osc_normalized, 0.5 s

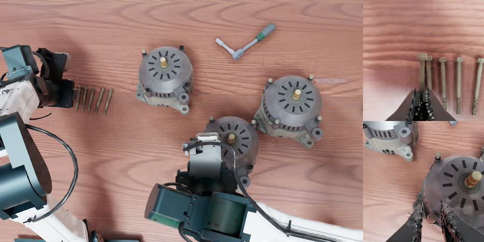R 192 13 191, 77 6 -63, 9 -100 1, 18. L 392 374 51, 44 -7 -90, -9 -100 3, 3. Camera -3 1 921, 35 8 -93, 5 -100 -7

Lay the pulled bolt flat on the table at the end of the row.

[-0.005, -0.001, -0.025, -0.003, -0.008, -0.010, 0.61, 0.010, 0.015, -0.122, 0.007, 0.015, 0.004, 1.00]
